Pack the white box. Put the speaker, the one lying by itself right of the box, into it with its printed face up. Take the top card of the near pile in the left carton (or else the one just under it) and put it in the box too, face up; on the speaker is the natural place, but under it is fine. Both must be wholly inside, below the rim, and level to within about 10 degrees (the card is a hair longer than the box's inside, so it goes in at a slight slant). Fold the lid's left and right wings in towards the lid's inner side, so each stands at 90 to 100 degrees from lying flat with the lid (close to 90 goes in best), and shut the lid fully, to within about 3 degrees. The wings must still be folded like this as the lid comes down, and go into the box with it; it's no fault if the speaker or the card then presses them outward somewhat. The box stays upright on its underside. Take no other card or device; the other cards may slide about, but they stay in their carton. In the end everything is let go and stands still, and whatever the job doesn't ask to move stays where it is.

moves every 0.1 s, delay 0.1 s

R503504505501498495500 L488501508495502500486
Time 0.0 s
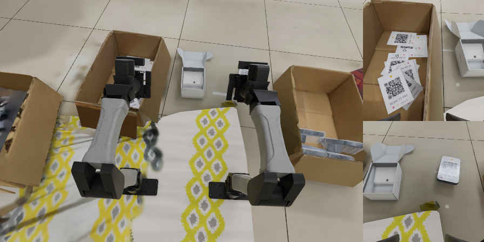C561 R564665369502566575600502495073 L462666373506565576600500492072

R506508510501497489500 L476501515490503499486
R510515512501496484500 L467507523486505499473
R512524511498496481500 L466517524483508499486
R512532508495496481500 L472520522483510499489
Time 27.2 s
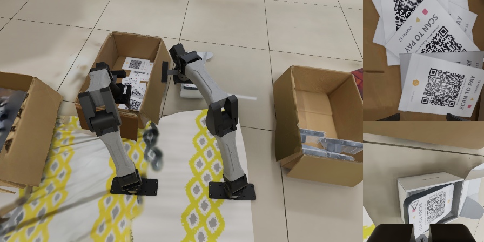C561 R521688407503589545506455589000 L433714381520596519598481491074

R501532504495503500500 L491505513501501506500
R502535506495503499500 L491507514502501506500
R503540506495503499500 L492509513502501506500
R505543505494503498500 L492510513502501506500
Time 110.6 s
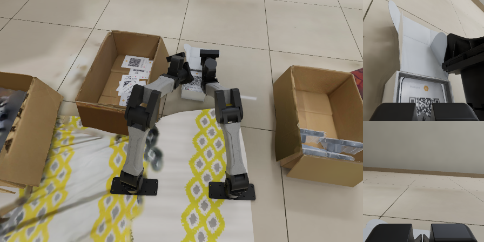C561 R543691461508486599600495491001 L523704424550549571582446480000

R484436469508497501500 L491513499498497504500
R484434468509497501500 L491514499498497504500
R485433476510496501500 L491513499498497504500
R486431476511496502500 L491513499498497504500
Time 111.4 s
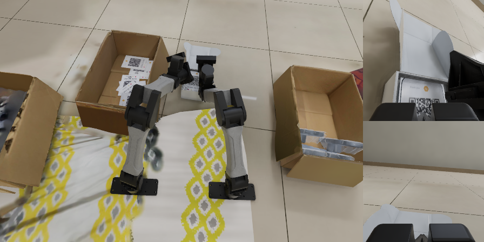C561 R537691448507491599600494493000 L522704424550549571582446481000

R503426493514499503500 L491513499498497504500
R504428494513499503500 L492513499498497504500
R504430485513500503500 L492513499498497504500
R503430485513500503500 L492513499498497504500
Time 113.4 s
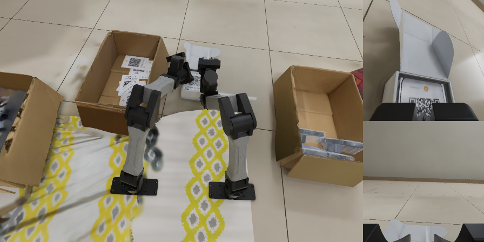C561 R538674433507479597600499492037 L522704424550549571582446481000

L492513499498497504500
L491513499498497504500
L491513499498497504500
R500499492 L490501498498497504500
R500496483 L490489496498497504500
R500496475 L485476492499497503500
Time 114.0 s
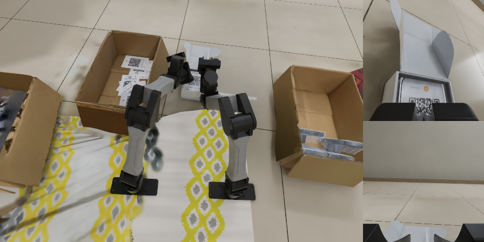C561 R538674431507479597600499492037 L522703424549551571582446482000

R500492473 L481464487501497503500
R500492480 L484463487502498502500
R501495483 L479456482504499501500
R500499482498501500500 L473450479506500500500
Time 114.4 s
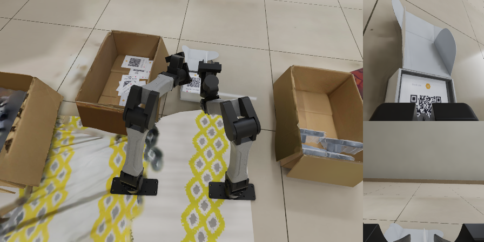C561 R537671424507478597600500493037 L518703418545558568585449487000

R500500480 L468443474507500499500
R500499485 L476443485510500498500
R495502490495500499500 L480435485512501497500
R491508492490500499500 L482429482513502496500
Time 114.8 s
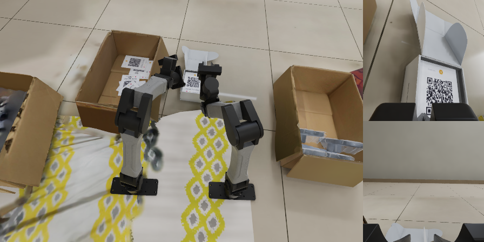C561 R536670420507480598600500492037 L509703412541563566587451492000

R492507493492500499500 L487429486513503496500
R490501494494500501500 L485425487515503495500
R495499496496500501500 L490433491514503495500
R490500498493500502507 L485435483513503495500
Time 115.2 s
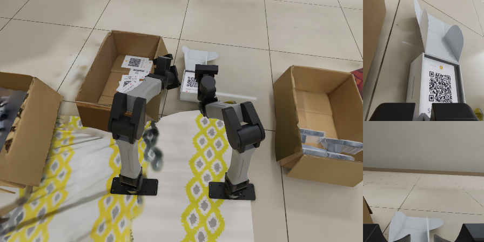C561 R533675418506491599600497493037 L504696406542562566587451491000

R486499499491500502507 L482433478513503496500
R481496501490499503505 L477430472513503496500
R486487501496500504500 L485432483514503496500
R493482502501501504500 L494440492515503496500
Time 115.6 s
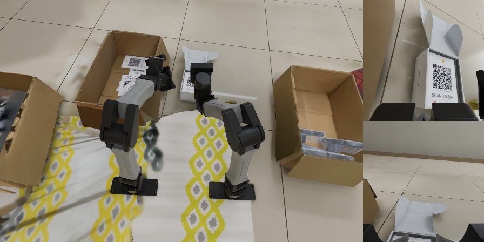C561 R528679417505506600600496495044 L497689400541562567587451492000

R492487502498501504505 L492444487513503496500
R487494502493500503500 L484442477512503496500
R481496501490499503500 L476434471513502496500
R484491502495500504500 L483434481516503496500
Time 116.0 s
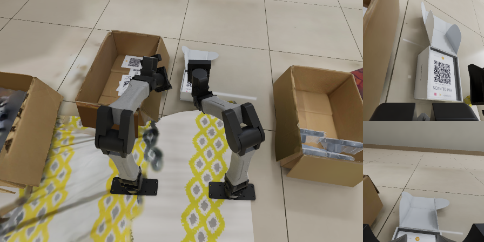C561 R525680417505516599600495496048 L491686394542563565586450493000

R484491503495500504500 L485436480516504497500
R485497503493500503500 L486443476513504497500
R484500503492500503500 L483445473512503498500
R484502504493500503500 L485443477514503498500
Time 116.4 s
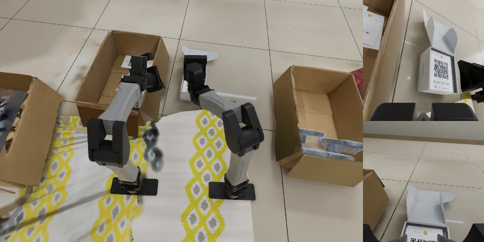C561 R520678416504524597600497496048 L485679388542562566586449493000

R489505504495500502500 L492448484514504498500
R490511505495500501507 L494452486514504498500
R491516504493500500507 L495455486513504498500
R490517504493500500500 L494453486514503498500
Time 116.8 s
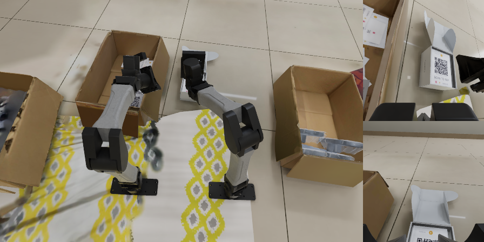C561 R518677416503528596600499497055 L481676385543562566586449493000

R490515504494500500500 L495451487515503498500
R491514505495500500500 L496453488514503498500
R492514505495500500500 L497455488514503499500
R492514504494500500500 L497455488514502499500
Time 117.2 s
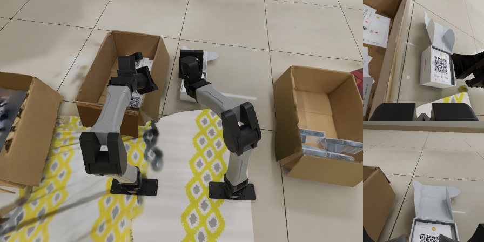C561 R516678416503532595600500497055 L479674382544562566585448492000

R492515504494500500500 L497454489514502499500
R492514504496500500500 L497455490514502499500
R494513504497500500500 L499457492514502499500
R495514504497500499500 L500457494515503499500
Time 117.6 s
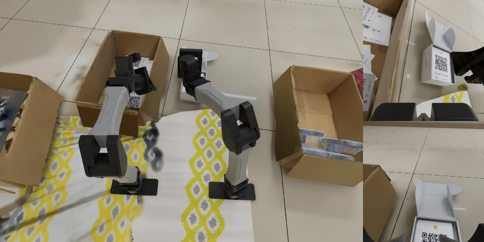C561 R515678416503535594600500497055 L478673381543562565585448493000

R496514504497500499500 L501457494515503499500
R496514504497500499500 L501457495515502499500
R497512502497500499500 L501457495515502499500
R498507502 L501457495515502499500
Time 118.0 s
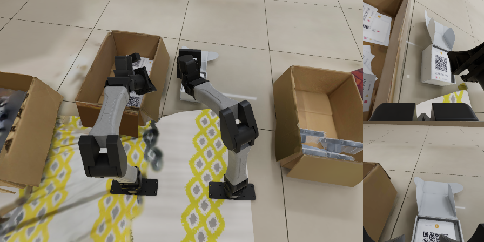C561 R514681417503537593600499497055 L478672381544561566585448491000

L502461495513502499500
R500497501 L502470497510501500500
L501480499507501500500
L500487501505500500500
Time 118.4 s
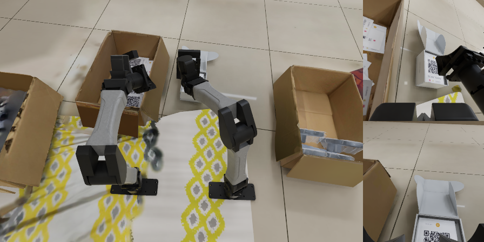C561 R514682417503537593600500497055 L478664379546554571584448485000

L500492501
L499495501
L499497501
hold
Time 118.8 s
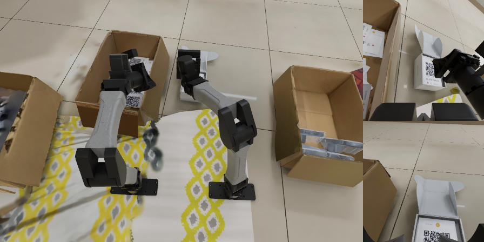C561 R514682417503537593600500497055 L478662379546552572584448484000

hold
hold
R514504506502501500500 L500500500500500500490
R527508513504503499500
R524512510502503499500
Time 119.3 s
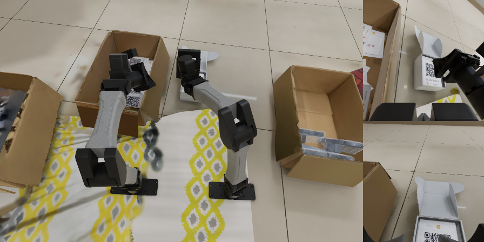C561 R514679419503532595600503496055 L478662379546552572584448484000

R535524509499504496500
R537527511500504496500
R536529511499503496500
R538534514498503495500
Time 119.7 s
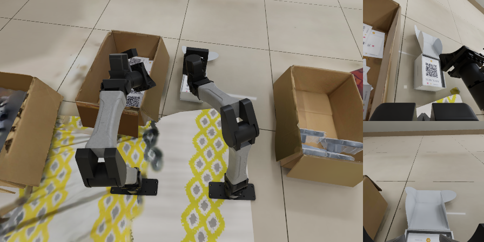C561 R526680425510527596599504488055 L478662379546552572584448484000

R537535517498502495500
R530532514498501495500
R524532520498500494500 L508506509
R517530527499499493500 L516512518
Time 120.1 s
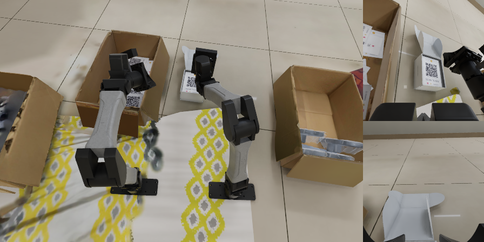C561 R535685430514524596599503484055 L478662380546551573584449483000

R510524522499498494500 L514515516
R508516525500497495500 L519527519494499500500
R506506530502497495500 L522532525493498500500
R505502529503497496500 L521531523493498500500
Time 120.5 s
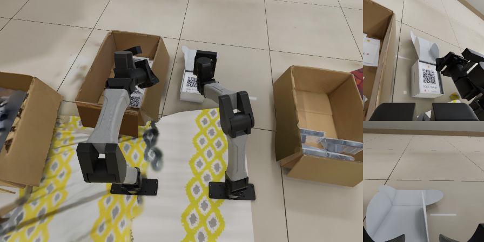C561 R537692438515525596599498485055 L483663386547548574584450479000

R506507528502497495500 L522533524493498500500
R507512530502497495500 L523530527495497500500
R506512527501498495500 L522527524495498500500
R507513525500498496500 L523531524494498500500
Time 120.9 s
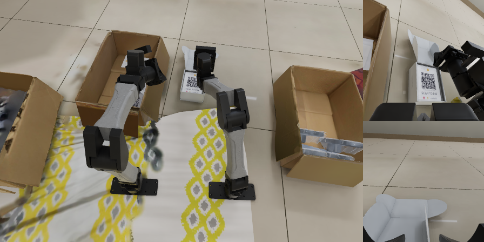C561 R537694448514521597599496486055 L490669394547549573584450480000

R507511525500498496500 L524532527495498500500
R507509521500498497500 L522529524495498500500
R508511520499499497500 L524532523494498500500
R509513521499499497500 L526532526495497500500
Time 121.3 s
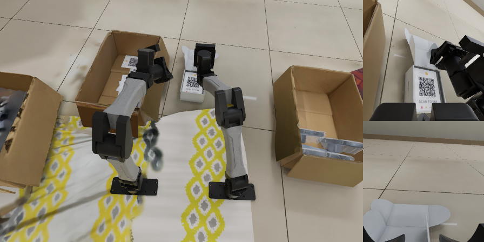C561 R538695456514520597599496487055 L498675403547549573584449480000

R508512519499499497500 L524529523495498500500
R507512511498498497500 L523532520494498501500
R507510505498499498500 L521531520495498501500
R506507503 L521530521496498501500
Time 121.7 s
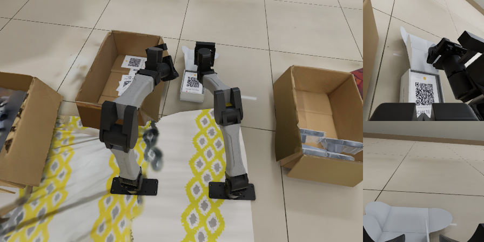C561 R539696459514520597599495487055 L503679409548549573584449480000

R505507503 L518529515495498501500
R505508503 L516528512495498501500
R506508502 L515525511495498500500
R506509502 L514524510496499500500
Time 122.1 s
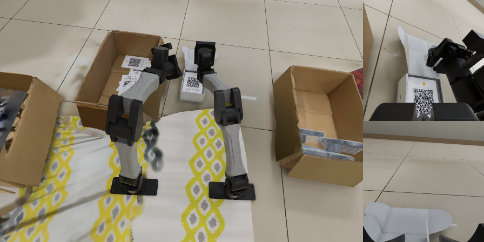C561 R539697459513520597599495487055 L508682414547549573584449480000

R504506501 L513524508496499500500
R502504500 L513525506495499501500
L513525505495499501500
R498498500 L513525505495499501500
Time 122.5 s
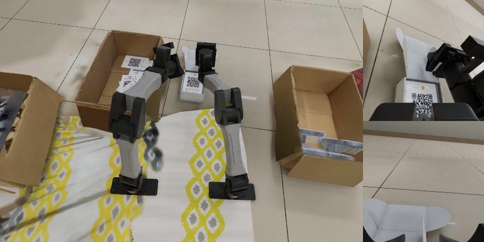C561 R540699459514522597599493488055 L509683416547549573584449480000

R498498500 L512525505495499501500
R499498500 L510524504495499501500
R499498500 L509522502495499501500
R499498500 L508521500495499501500
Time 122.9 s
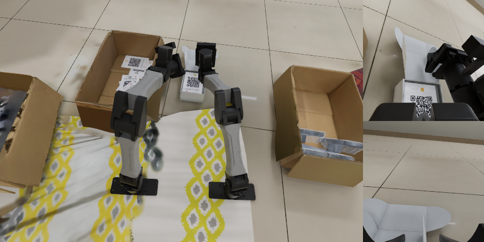C561 R540699459513522597599493488055 L510684417547549573584449480000

R499498500 L508521500495499501500
R499498500 L508522499495499501500
L508523499495499501500
L506520498495499501500
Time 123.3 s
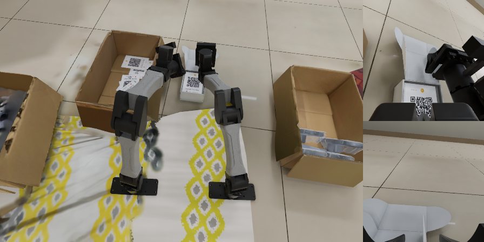C561 R540699459513522597599493488055 L512687418547551572584449482000

L503513499497499500500
L500505499
L499502499
L499502499
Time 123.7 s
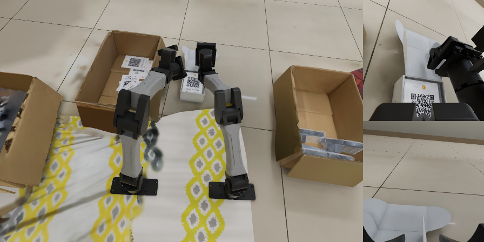C561 R540699459513522597599493488055 L512689418546552572584449483000

L499502499
L499502499
L499502498
L499503498
L499503498
L499503498
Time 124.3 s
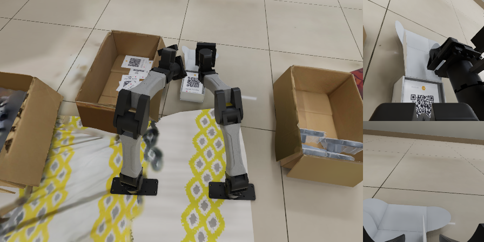C561 R540699459513521597599493488055 L513689418546552572584449483000

L499503498
L499502499
hold
hold
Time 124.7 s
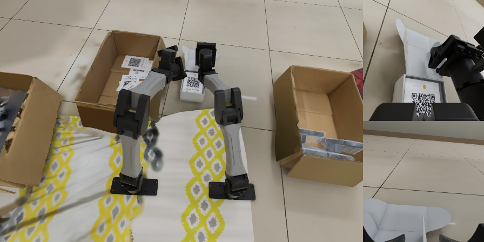C561 R540699459513521597599493488055 L512690417546553572584449483000

hold
R502499500501500500467
R503499500501500500467
R503500499500499500460
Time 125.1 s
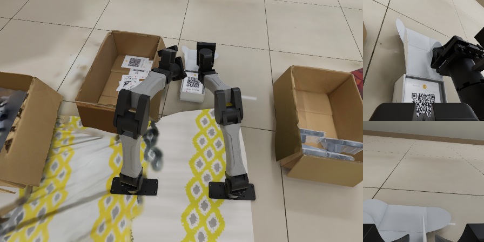C561 R540698460513520597599494488011 L512690417546553572584449483000

R503503498499499499480
R502503498
R502503498
R501503498
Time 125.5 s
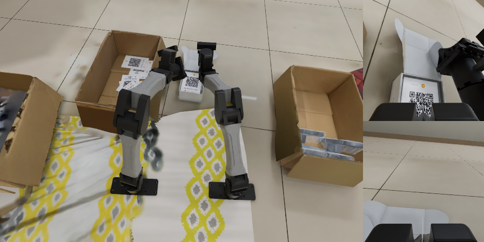C561 R541698460513520597599493488001 L512690417546553572584449483000

R501503498
R501503498
R501503498
R499503501499498500499
R497503504499497500499
R494503507499496500499
R493502510499495500499
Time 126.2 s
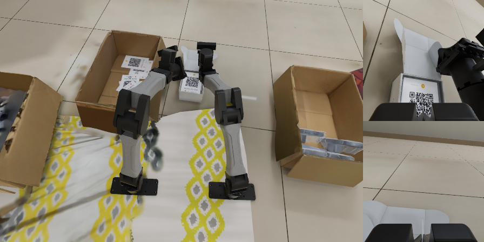C561 R540698460511521597599493490001 L512690417546553572584449483000

R492501513500495500499 L505506505
R493500515501495500499 L509512510
R494500515501495500499 L513519514
R495500515502496500499 L517523516
